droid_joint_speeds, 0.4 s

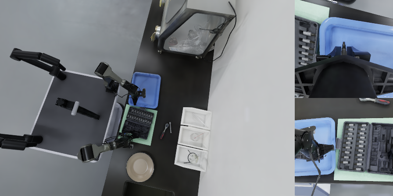R joints 29 103 -55 29 40 95, 267 -74 30, 3 35 -94, 100 5 5, 0. L joints -16 87 -50 -2 55 -27, 247 222 70, 4 -3 -100, -22 98 -4, 11. Camera 400 -88 1337, -4 25 -97, 98 20 1

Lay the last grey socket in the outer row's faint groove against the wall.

[0.00, 0.00, 0.00, 0.00, 0.00, 0.00, 1.00, -0.36, 0.10, -0.12, -0.06, 0.09, 1.59, 0.96]
